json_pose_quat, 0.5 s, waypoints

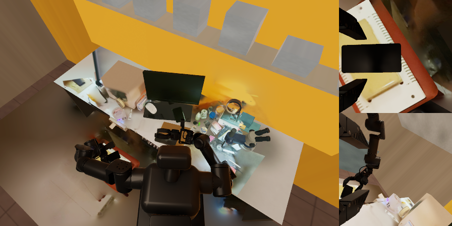R 374 137 187, 9 100 0, 70 -6 -71, 100. L 283 566 -188, -1 0 -100, -86 -51 0, 96. Camera -182 -6 1334, 53 3 -85, 4 -100 -1
{"right": {"position": [0.374, 0.137, 0.187], "rotation": [0.640, -0.665, -0.242, -0.299], "gripper": 0.100}, "left": {"position": [0.283, 0.566, -0.188], "rotation": [0.001, 0.868, -0.496, -0.003], "gripper": 0.096}}

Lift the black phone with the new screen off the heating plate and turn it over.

{"right": {"position": [0.373, 0.137, 0.187], "rotation": [0.640, -0.666, -0.242, -0.299]}, "left": {"position": [0.283, 0.566, -0.200], "rotation": [0.001, 0.868, -0.496, -0.002]}}
